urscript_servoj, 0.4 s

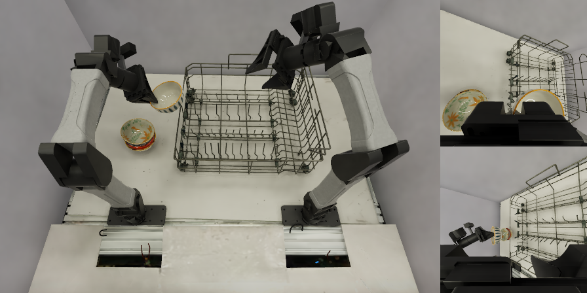R joints 19 93 120 -72 -28 42, 298 -92 368, 43 64 -63, -2 -69 -72, 74. L joints 1 88 93 -67 25 -12, 317 232 246, 44 -41 -79, 0 -89 46, 5. Camera -193 15 858, 49 0 -87, 0 -100 0
servoj([0.3249, 1.6313, 2.0879, -1.2580, -0.4928, 0.7411]) # right
rq_move(0) # right
servoj([0.0131, 1.5273, 1.6240, -1.1666, 0.4337, -0.2147]) # left
rq_move(237) # left

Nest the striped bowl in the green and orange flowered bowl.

servoj([0.3249, 1.6350, 2.0927, -1.2539, -0.4873, 0.7434]) # right
rq_move(1) # right
servoj([0.0463, 1.5355, 1.6014, -1.2407, 0.2362, -0.0600]) # left
rq_move(255) # left
